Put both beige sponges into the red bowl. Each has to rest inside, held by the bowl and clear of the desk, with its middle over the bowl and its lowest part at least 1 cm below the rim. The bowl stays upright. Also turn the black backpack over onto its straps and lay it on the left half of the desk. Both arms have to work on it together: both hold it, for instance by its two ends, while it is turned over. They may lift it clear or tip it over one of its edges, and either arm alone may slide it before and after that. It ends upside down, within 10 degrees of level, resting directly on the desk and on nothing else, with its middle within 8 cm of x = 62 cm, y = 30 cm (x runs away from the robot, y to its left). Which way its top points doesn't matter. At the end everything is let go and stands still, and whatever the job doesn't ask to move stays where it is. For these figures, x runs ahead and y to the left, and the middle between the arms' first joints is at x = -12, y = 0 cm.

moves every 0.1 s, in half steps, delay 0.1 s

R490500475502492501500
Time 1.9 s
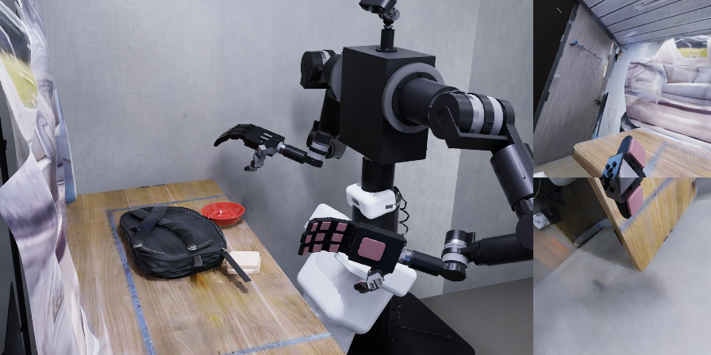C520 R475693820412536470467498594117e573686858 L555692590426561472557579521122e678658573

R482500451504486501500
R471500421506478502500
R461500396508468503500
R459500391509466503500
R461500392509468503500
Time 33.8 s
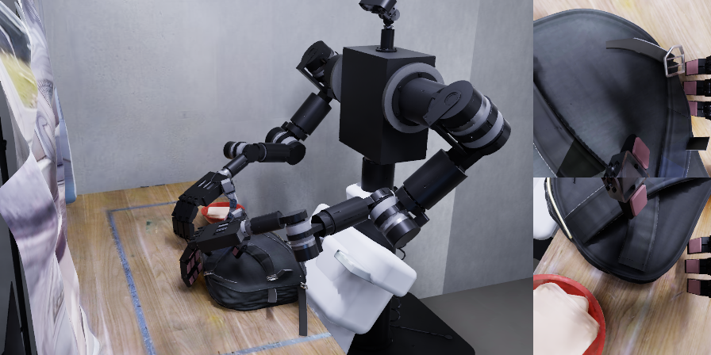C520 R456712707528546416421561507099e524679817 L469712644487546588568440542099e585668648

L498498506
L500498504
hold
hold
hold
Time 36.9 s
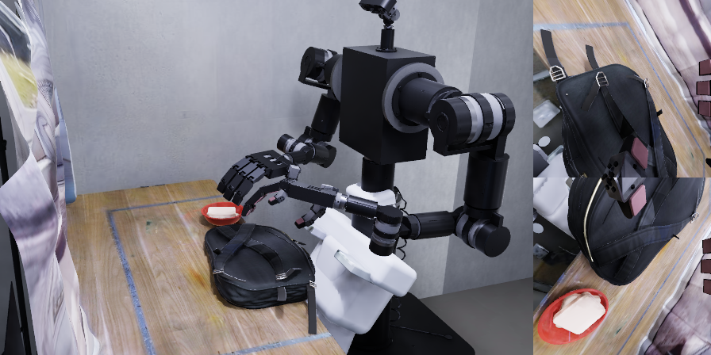C520 R495690711511551414401502488111e562688837 L516682646457547577588500548111e652683652

R562542506490502526500 L560560499493500525500
R576560509490504522505 L563572502498500523505
R571564509492506523505 L558576500497500520505
R567566508491506520500 L556578499497500520500
R564568506489508517500 L556578497497500520500
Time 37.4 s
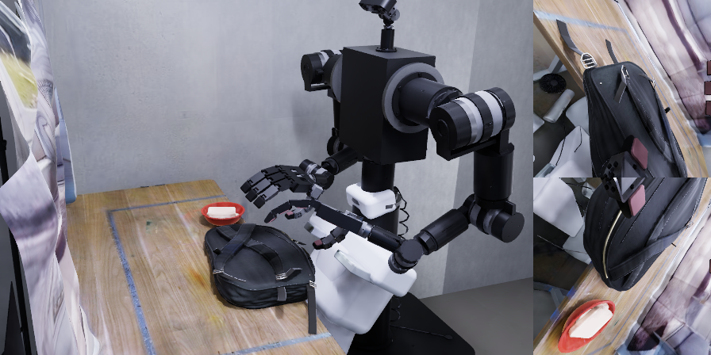C520 R512704713495543410404474493116e594681832 L533701646447541574585524547116e663678660

R558568504489508517500e528480448 L555578497495500519500
R552568502490508516500 L550578497495500519500
R532568501494506511500 L531576497497500514500
R511564498496502505500 L510572495497500508500
R494556498 L495562496
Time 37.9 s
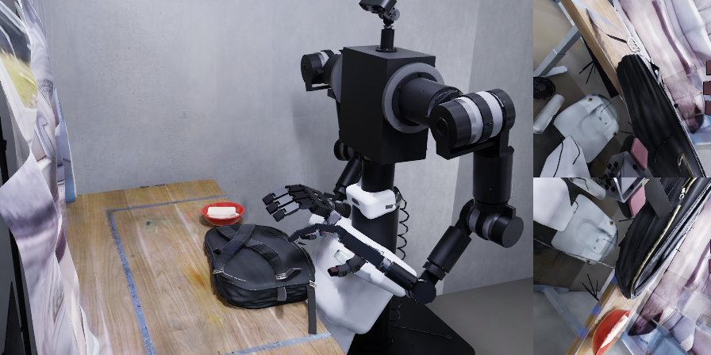C520 R523721714484535408408462501116e595679821 L543720645441536572580539546116e660680655

R484552496 L484556496
R489528496 L490530498
R495504496 L496506499
hold
hold
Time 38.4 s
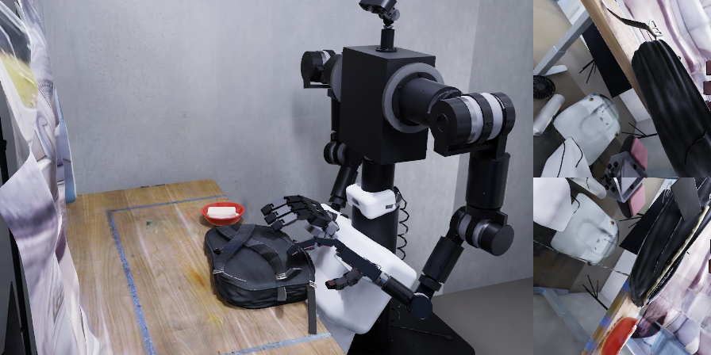C520 R521729713484534408408461502116e585681815 L541729644441536572580540546116e651684650

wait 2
R492500499 L492500499
R483500500 L481500499
R468500499 L468498499501500503500
R459500496 L461498496
R456500497499502502500 L458500497
R456500497 L458500497
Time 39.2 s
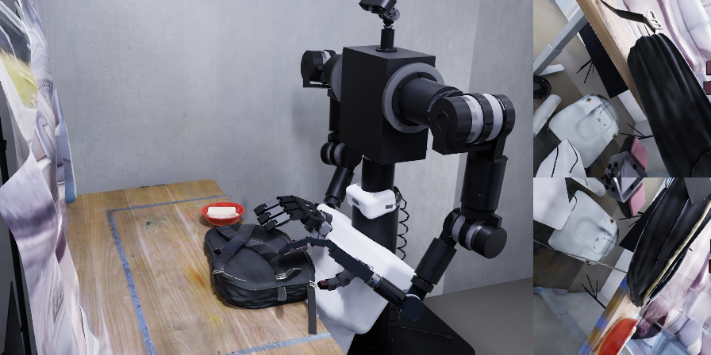C520 R513729713483534408408461502116e580682815 L533729644441535572579540546116e645685648

R457498495 L456498497
R456498497 L456498497500498500500
R456500497 L458500497
R456500497 L458500497
R475492497 L475490497
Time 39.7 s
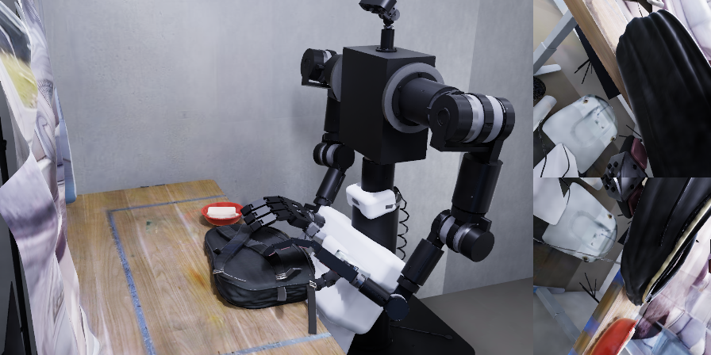C520 R502729711483534407408461503116e575683814 L522729643440535572579540546116e638685648

R494486500 L494480500
R499480502501500496492 L498472499501500496489
R499474502502500494492 L498464499502500494489
R499462502501500496492e533502531 L498458499502498494492
R496456499502500494491e533502533 L496454499502498494491
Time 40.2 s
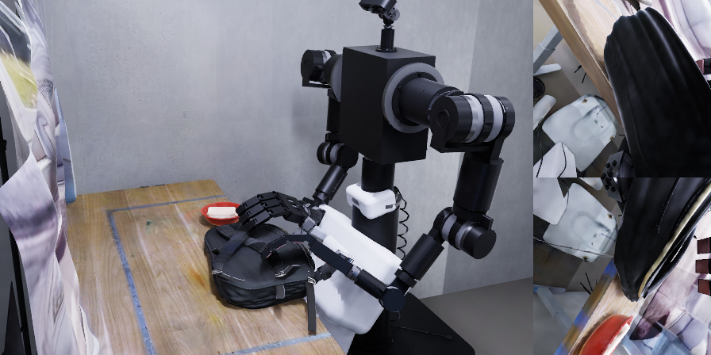C520 R500722711484536408407464502098e580683818 L520721643441536573580536547096e641684652

R494450498501500492493 L494446498500500494493
R491444501502500490492 L490440498501500492492
R485440501503500491496 L482434496502500490495
R480440497503500491495 L476432495502500490495
R475442497502500490496 L470432493502498490500
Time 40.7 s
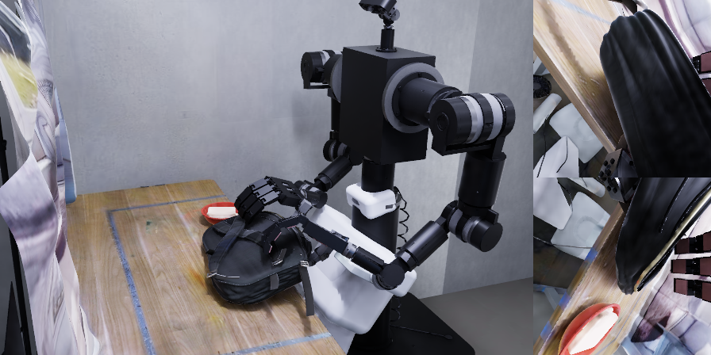C520 R497709711487539409404472501086e586683824 L517706642445539574583529547083e646682658

R471442498502500490495 L468434495502500490500
R467444496503500491500 L463436495502500490492
R464446493503500491500 L460438494502500490493
R462448494503500491488 L456442492501500492494e474514467
R460450494501500492489 L452444491501500492493e466516458
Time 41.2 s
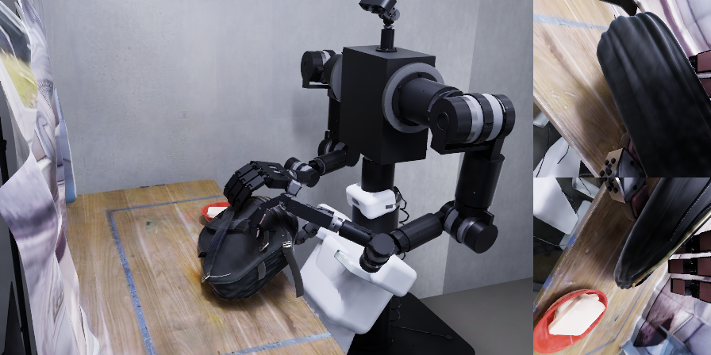C520 R488695710492543410401484501075e580685827 L507689641449543575586518548072e643683656

R460456494501500492490 L454450492501500492490
R462462494503500492487 L457456490498500493489
R470472495501500496491 L467468492498500493492
R478478496501500498490 L475474493500498496492
R487490500 L488488493
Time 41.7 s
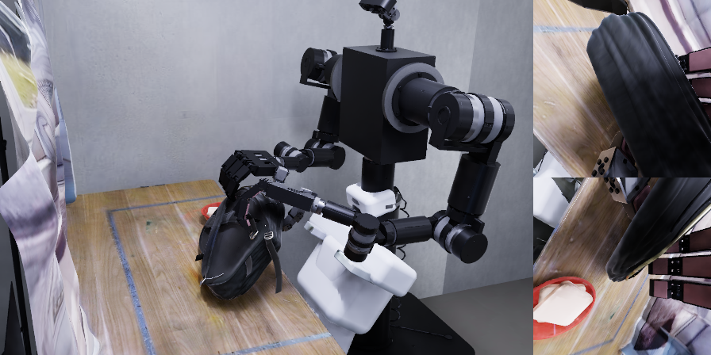C520 R479686708495545411400491501048e567687826 L496678639453545576587510548050e634686647

R496496500 L496496499
hold
hold
hold
R491486497500498494500 L486486497502500494500
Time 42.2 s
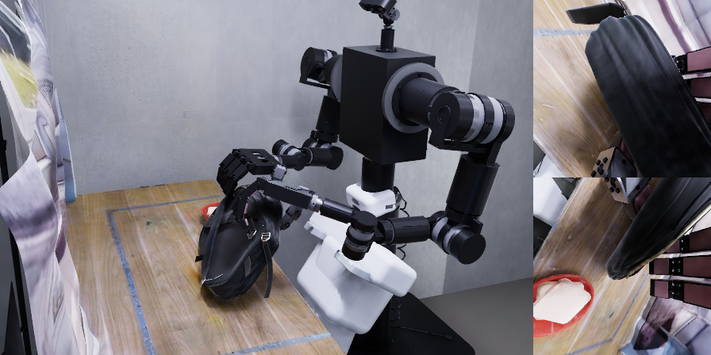C520 R478685708495545411400491501048e563687826 L495677639453546575587510549050e631686645

R481472495502498488500 L474472495503500491500
R469450493504498484500 L463448491503500486500
R459436489504496478500 L455430488504498478500
R455426490504496478500 L449422481501496479496
R457426490504498478500 L449422481505496481500
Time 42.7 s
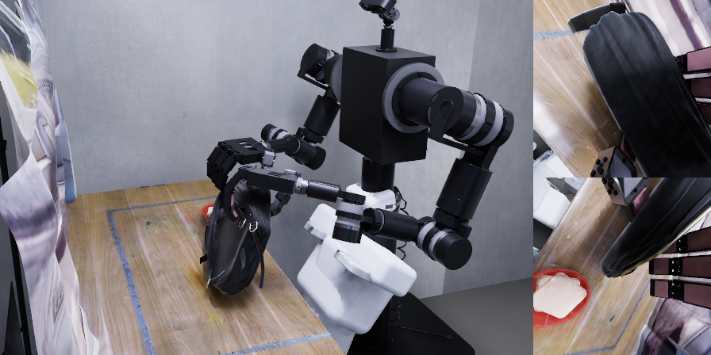C520 R470673706507548413401510498048e541684821 L485664638461548578587490549046e613683635

R465440491504496472495 L461436486507496475500
R473454492505496468495e402452460 L470452489508496471500
R483474494508496467500e420454462 L482472491512496468500
R493490495508496467500 L492488493512496468500
R501500496507498464500 L498498495512496468500
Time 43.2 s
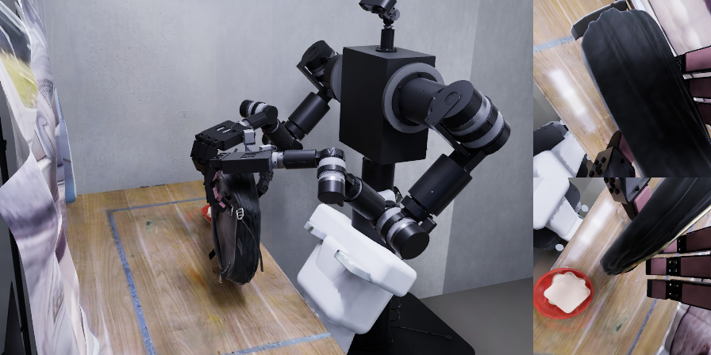C520 R464664705523549416408538497042e520674811 L479656636472550582579463549045e587672634

R503502497506498466500 L500502496512496468500
R503508497509496465500 L500510496512496466500
R503512499509496465500 L499512497514494469500
R501516498508498467500 L499518497514494469500
R499520497510498467500 L500524496514496467500
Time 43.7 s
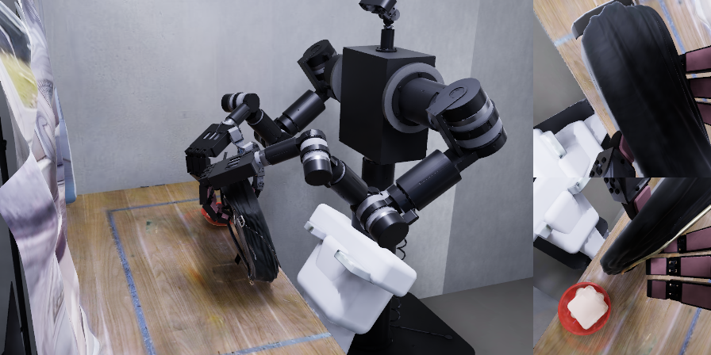C520 R466668704544544421428570499042e510664802 L480660635485545588557431545045e572659631

R499526497511498466500 L497530497514496467500e464458506
R498532495511498466500 L495536496514494469500e468458512
R497538497507498475500 L497540501511496476500
R499542497504500484500 L498546499507498486500
R500526500503500492500 L498528499505498493500
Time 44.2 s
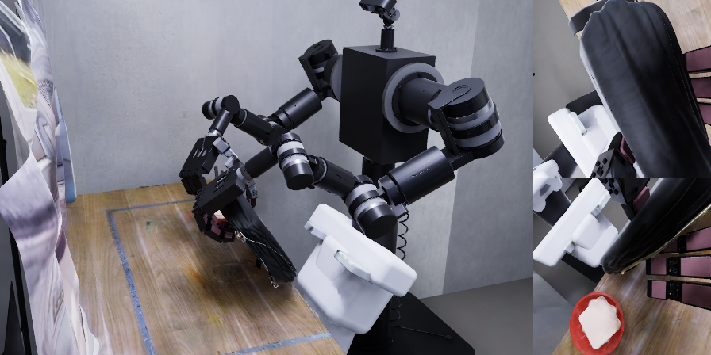C520 R465677704555537425448585504042e505658798 L479669634492539592537416539045e565652630

R502506501 L499506502e498496510
Le498496510
hold
hold
hold
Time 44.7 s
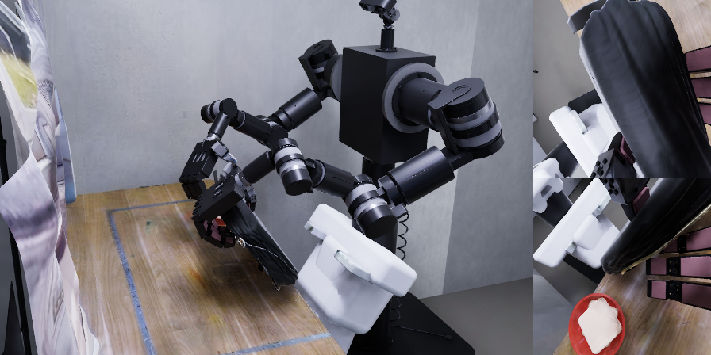C520 R465679704556537426450586505042e505657798 L479672634493538592535414538045e565651631

R489504496497502501500 L488504498499500502500
R479508494 L477510494
R466514489496500505508 L461518490498500506507
R452520487497500508508 L445526486497500508507
R449524488497500508505 L447530487497500508500
R448526485497500508500 L446530484497500508500e491486495
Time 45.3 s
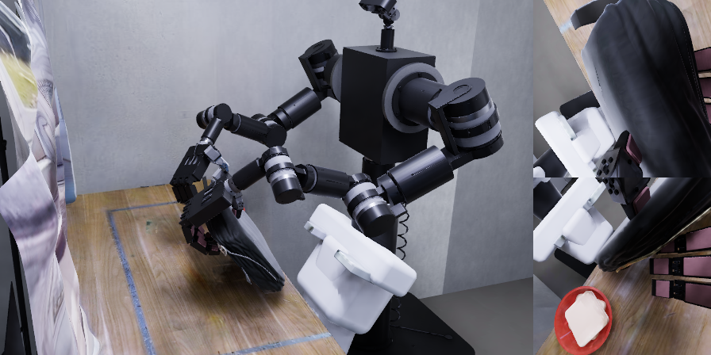C520 R456683701554537424446584503052e504656798 L469676632491539591539417540052e564650629

R452528487497500508500e499488487 L448532485497500508508e490484492
R454528487497500509500e502490488 L449532488497500509507
R456530486495502507508 L451536488498500510500
R455530488497500508508 L452538487497500509500
R457532489497500508506 L456540486497500508509
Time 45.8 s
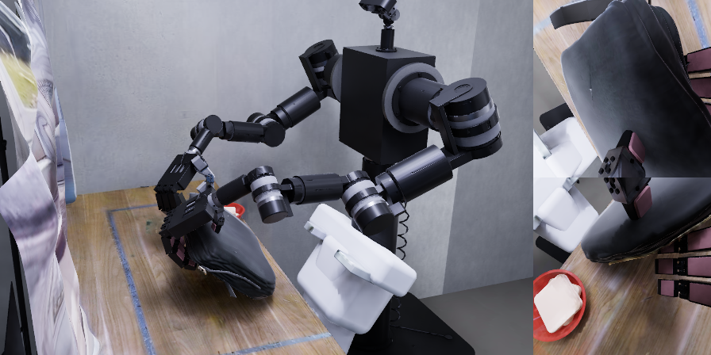C520 R443691698550540423438579500061e502653796 L455686628487541590546422542058e562646625

R460532487495502507505 L460538487497500508509
R466530489496500505505 L467536492499500504505
R471530492 L470538493499500504500
R477526492 L479536494501500503505
R479526492 L486536497
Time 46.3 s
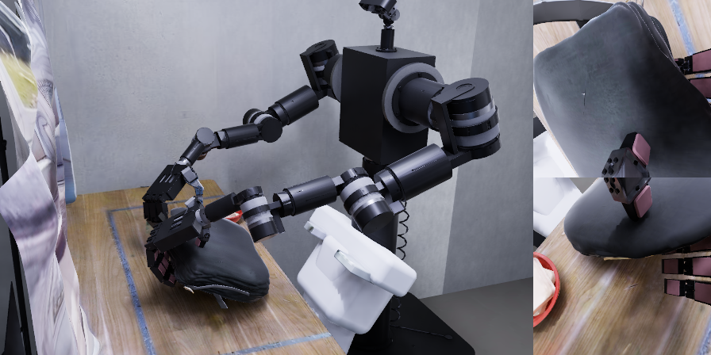C520 R432701695549541423434575498070e499647794 L444697625484542589551426544073e559641617

R486528493499502502509 L492536497500500500505
R494528493500502500509 L498536499498500499505
R501532498499500497508 L504538501500500500506
R503530499498500499506 L508536503502500501506
R504518500 L505522504
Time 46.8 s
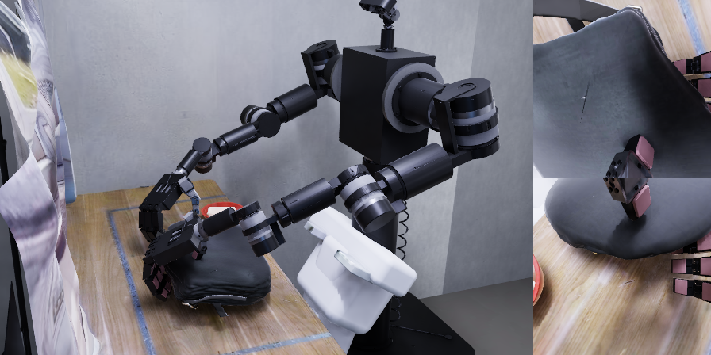C520 R430708694548541422434575498084e497643791 L443707624485543589551426544083e558637611

L502504501
hold
hold
hold
hold
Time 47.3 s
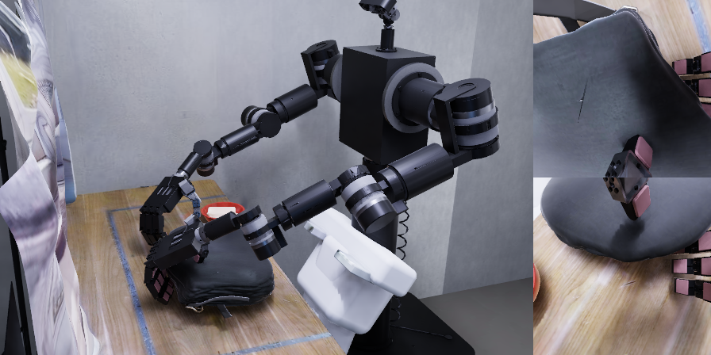C520 R430710694548540422434575498085e498643791 L444709625484542589551426544083e559637610

R500498500500500500507 L502502501500500500508
R502498501500500500507 L502504501500500500508
R502500501500500500521 L502506501500500500522
R502498501500500500519 L502504501500500500520
R501480503500500500507 L502486501500500500506
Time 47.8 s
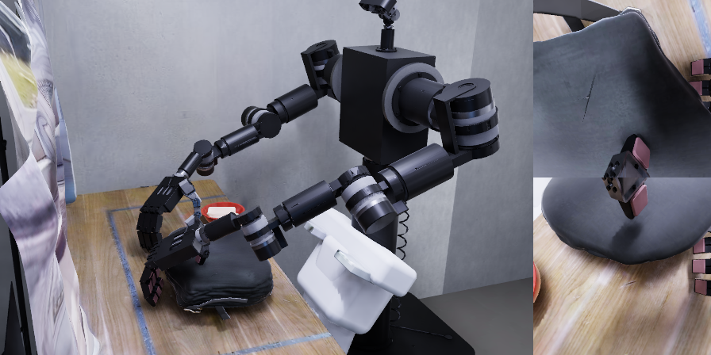C520 R431709694548540422434575498108e498644791 L444709625484542589551426544108e559638611

R501464503 L502468501
R500440506 L504450500
R502420507 L506432502
R510418525500500504505 L517428511497500503500
R517420540500502504505 L532430518498500506500
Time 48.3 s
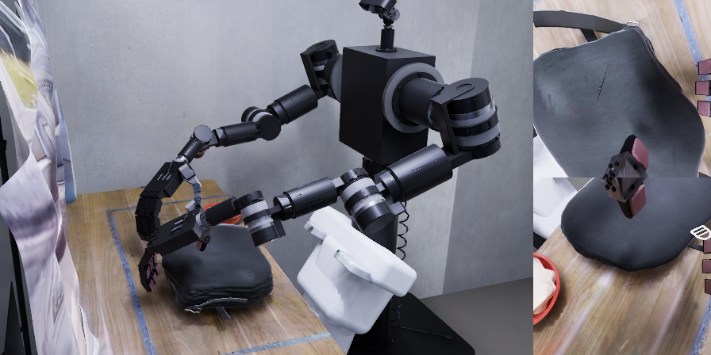C520 R432692696548540422434575498116e500650796 L446694626484542589551426544111e562645623

R532442569499506508500e542568537 L555442537496500511500
R545460591498508512500e559586547 L571456550496502516500
R551470600497508509500 L579474557499502515500
R550474601498508510500 L579484557497500514500
R553474605498508510500 L580502555497500514500
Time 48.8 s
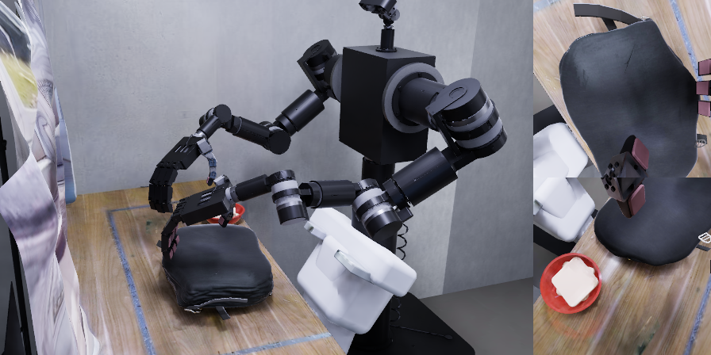C520 R443679717541542419428570500117e509665808 L462682637480542589560434545111e574659641

R552474602498508510500 L574516553499500515500e592566540
R552472602498508510500 L571524550500500513496e597564525
R553472600497508509500 L571532545496502511500
R554472603497510509500 L567534544498502512500
R554474603498510510500 L563536542500500511500e600542513
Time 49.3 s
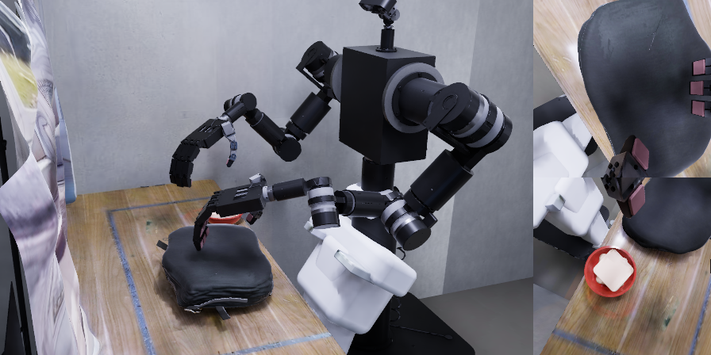C520 R457671744531543415422562503117e521678825 L481687651475541588569444546107e597674654

R554472603498508510500 L561538542498500510500e600540500
R554472603498508510500 L560542539497502509500
R530486558500506506500 L534524523
R506500513 L511508506
hold
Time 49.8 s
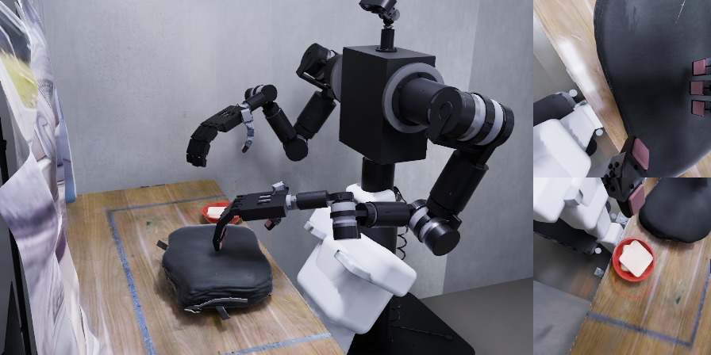C520 R468665765523544413417556507117e529682840 L493694659472539588574450546107e618681656

Re498500510
L502516501
L504532501
L504540501
L502546501e520514469
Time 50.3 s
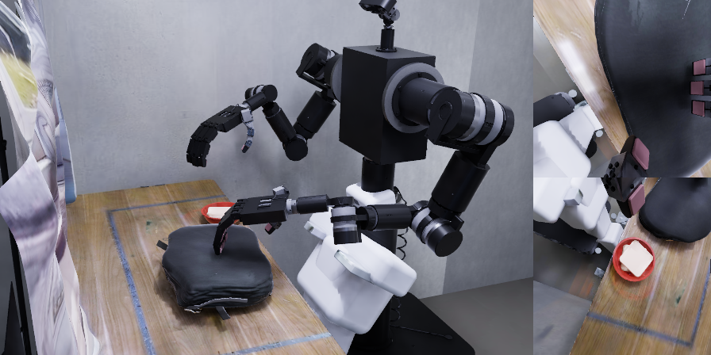C520 R468665765523544413417556507117e529682841 L493699659472540587574451546107e619682655

L497534480e508514454
L500500500500500500500
L500500500
L502494501
hold
